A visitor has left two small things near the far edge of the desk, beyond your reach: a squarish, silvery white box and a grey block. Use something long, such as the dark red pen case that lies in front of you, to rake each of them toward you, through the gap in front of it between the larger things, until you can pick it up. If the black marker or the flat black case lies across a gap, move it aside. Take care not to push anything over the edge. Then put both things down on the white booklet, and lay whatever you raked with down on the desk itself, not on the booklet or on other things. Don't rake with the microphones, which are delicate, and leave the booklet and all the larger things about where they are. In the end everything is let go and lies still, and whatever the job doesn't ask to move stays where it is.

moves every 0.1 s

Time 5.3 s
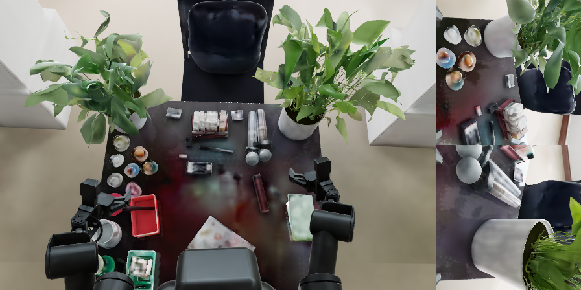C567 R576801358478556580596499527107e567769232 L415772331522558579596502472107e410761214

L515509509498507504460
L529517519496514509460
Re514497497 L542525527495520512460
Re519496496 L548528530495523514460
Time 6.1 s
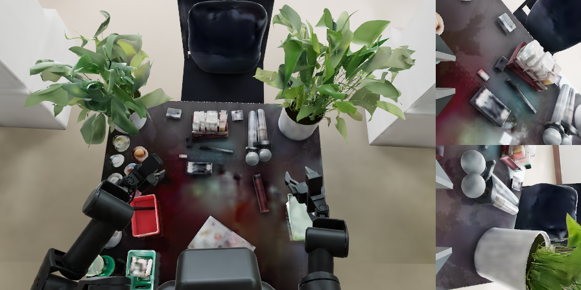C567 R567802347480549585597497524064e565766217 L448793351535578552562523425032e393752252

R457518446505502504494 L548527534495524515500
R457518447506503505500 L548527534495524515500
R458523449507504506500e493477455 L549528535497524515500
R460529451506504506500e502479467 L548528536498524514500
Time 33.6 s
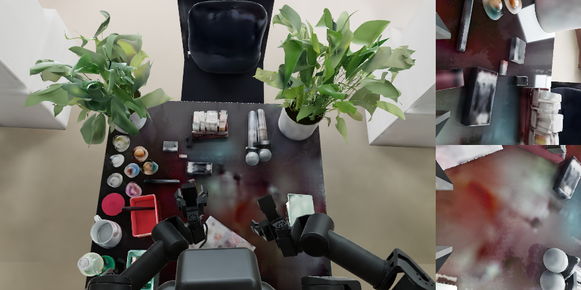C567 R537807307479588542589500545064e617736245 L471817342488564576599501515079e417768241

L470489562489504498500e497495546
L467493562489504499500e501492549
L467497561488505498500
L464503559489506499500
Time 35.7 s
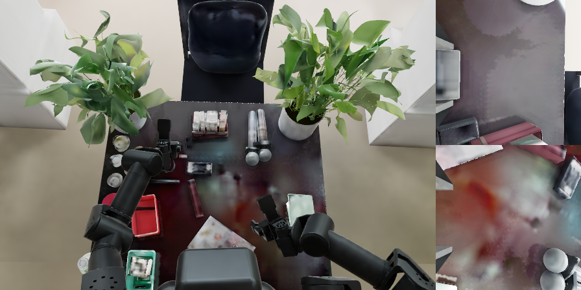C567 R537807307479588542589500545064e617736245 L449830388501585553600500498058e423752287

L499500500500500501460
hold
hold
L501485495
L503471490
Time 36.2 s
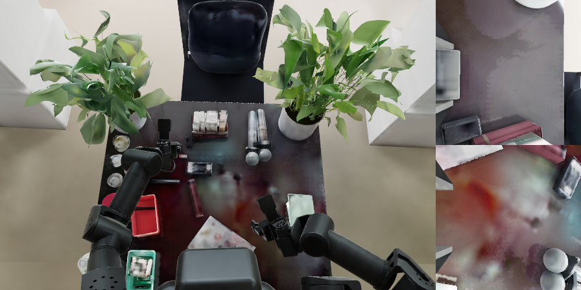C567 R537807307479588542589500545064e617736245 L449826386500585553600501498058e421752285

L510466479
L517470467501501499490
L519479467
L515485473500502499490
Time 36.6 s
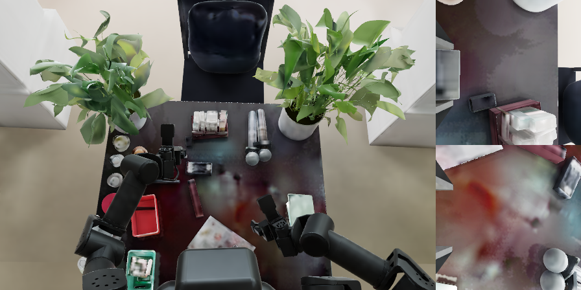C567 R537807307479588542589500545064e617736245 L455815375501585553600501497058e416757277

L508493485
L502499495
hold
hold
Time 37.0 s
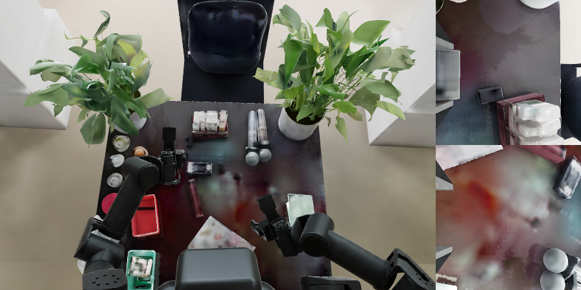C567 R537807307479588542589500545064e617736245 L457814372502585553600500496058e416758274

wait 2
L507500484500502500490
L515500468500505500490
L524502453500507499490
L526502446500508500490
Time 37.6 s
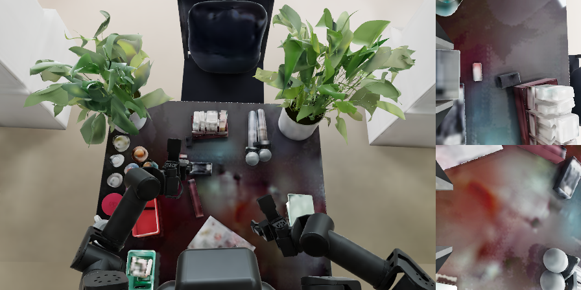C567 R537807307479588542589500545064e617736245 L463814359506584554599500489058e413761265

L529503442499509500490
L529503442499510500490
L529502442499510499490e500510462
L528502441499509500490e502509462
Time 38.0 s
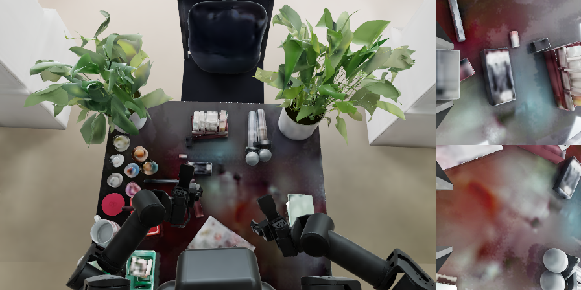C567 R537807307479588542589500545064e617736245 L473814336512585552597501476058e411765252

L529502442499508499490
L530502442500509499490
L528502442500509500490
L529503441499510500490
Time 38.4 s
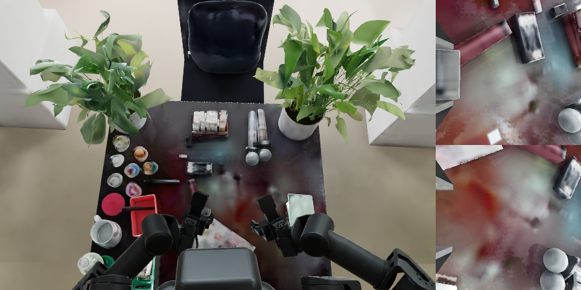C567 R537807307479588542589500545064e617736245 L484814313518584550593501464058e410765239

L524511450499508499490
L520518459499506499490e502499476
L513522470499504500490e504500481
L510521479
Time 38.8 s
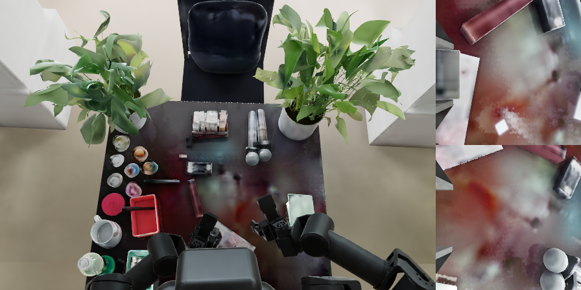C567 R537807307479588542589500545064e617736245 L491821299523584549591500458058e410765231

L505520487
L503518490
L502516493
L501515494
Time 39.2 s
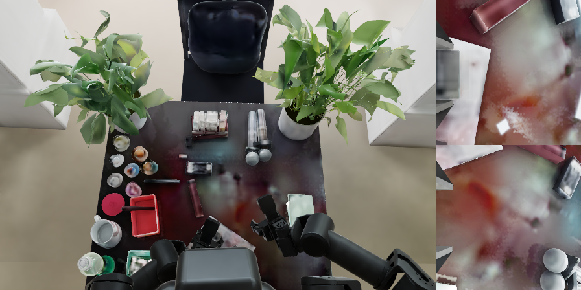C567 R537807307479588542589500545064e617736245 L492827296523584549591500458058e410765229

L500510496499501501518
L500505497499500501518
L500501500500500500516
L501501500500500500505
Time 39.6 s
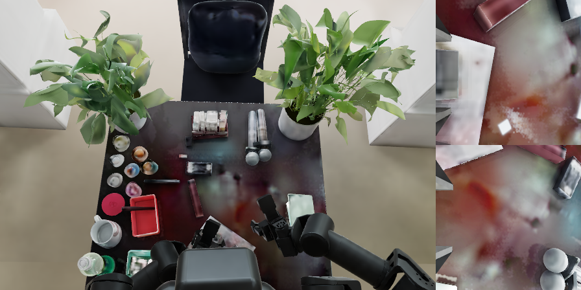C567 R537807307479588542589500545064e617736245 L492829295522585548591500458074e410765229

hold
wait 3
L500485500
L500470501
L490461509501498498500
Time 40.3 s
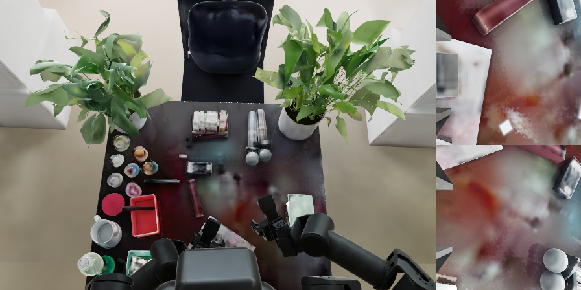C567 R537807307479588542589500545064e617736245 L492822295522585548591500458075e409765229

L477460515502497498500
L464467522503495499500
L461474524504495499500
L465482520503495500500e484490495
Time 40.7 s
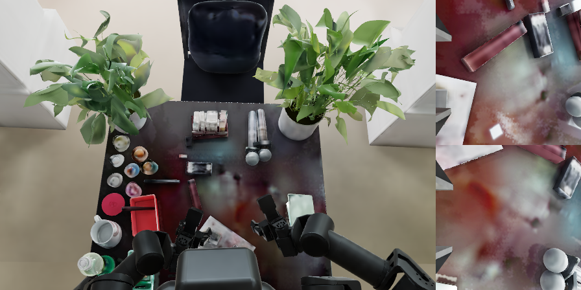C567 R537807307479588542589500545064e617736245 L479809304521583552593500463075e403761229

L473485516502496499500e490493494
L486491508
L494497503
hold
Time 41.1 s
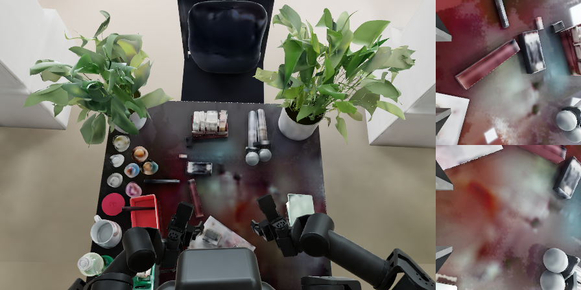C567 R537807307479588542589500545064e617736245 L474807307520582554594500466075e400760228

hold
hold
hold
hold
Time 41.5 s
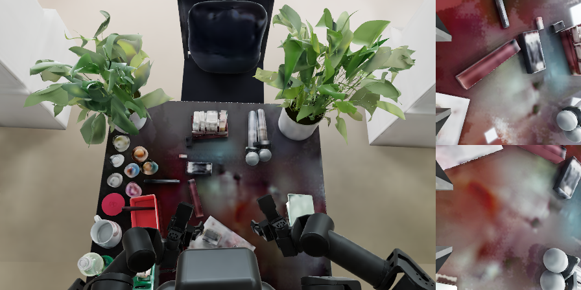C567 R537807307479588542589500545064e617736245 L473807307520582554594500466075e400759228

hold
hold
hold
hold
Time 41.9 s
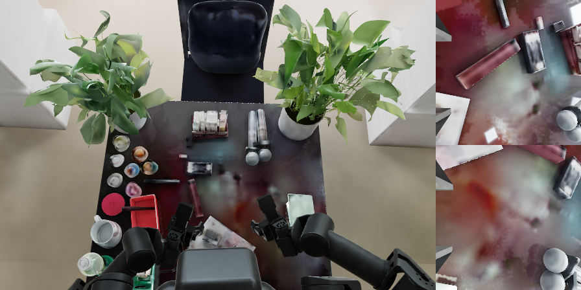C567 R537807307479588542589500545064e617736245 L474807307520582554594500466075e400759228

hold
hold
hold
hold
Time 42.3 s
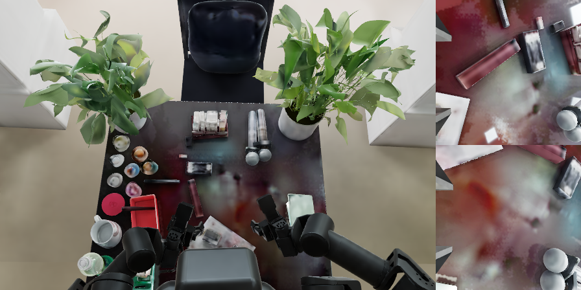C567 R537807307479588542589500545064e617736245 L474807307520582554594500466075e400759228

done
